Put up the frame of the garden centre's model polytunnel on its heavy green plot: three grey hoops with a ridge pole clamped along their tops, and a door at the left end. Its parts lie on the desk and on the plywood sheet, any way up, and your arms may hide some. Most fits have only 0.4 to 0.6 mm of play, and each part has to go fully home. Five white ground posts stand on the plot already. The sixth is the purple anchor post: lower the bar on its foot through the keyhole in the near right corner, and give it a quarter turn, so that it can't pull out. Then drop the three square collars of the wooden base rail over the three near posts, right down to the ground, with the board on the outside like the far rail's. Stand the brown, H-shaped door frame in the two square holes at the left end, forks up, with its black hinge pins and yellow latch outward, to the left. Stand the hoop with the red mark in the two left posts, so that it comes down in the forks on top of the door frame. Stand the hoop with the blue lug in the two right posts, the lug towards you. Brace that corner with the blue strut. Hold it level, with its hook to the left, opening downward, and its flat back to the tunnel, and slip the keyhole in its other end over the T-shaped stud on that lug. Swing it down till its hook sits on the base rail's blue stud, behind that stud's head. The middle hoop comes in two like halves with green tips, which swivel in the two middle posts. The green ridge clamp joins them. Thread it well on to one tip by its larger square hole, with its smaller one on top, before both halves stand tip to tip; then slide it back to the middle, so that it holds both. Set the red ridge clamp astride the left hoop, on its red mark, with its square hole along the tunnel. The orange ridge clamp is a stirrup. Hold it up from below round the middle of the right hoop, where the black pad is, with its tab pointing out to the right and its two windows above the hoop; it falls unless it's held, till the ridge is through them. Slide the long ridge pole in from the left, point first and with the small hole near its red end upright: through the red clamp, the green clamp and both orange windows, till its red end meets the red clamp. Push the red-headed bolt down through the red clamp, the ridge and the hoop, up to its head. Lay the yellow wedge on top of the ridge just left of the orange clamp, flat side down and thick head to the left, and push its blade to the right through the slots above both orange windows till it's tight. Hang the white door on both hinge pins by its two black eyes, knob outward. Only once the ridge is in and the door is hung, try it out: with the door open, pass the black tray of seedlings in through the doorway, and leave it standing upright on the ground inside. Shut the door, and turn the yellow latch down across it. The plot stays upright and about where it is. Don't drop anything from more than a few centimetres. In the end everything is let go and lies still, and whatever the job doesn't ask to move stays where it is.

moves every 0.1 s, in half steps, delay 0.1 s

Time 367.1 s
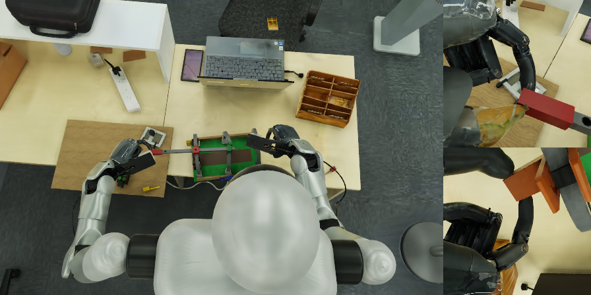C572 R544798351464593498494500600021e579774268 L439791343564577506509501400015e402763250

L500500500500500500520
L500500500500500500511
hold
hold
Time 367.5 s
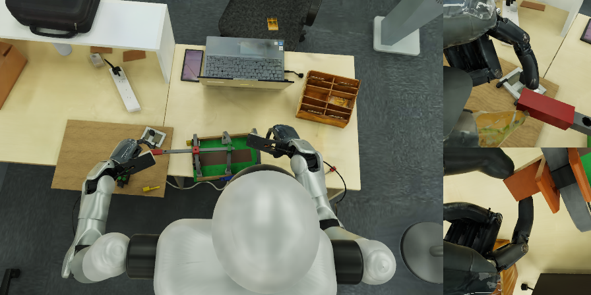C572 R544798351464593498494500600021e579774268 L439791343564577506509501400026e402763250

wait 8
L489478500
L477454497
L512446507509516516496
L555452513518532531500
L579452523526540536500
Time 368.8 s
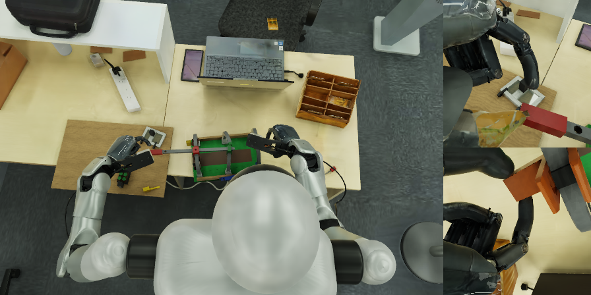C572 R544798351464593498494500600021e579774268 L440783343559581504501504400026e399761252

L582458526528540539500
L586464528528542539500
L585468529528542537500
L585476529528542537500
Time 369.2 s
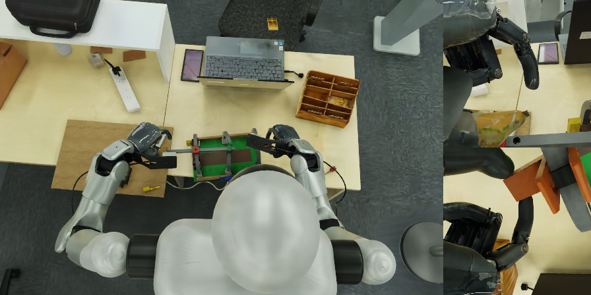C572 R544798351464593498494500600021e579774268 L457778347535593505469517407026e398759267

L587482530528542537500
L589492531528542537500
L589498531528542537500
L590508527526542536500
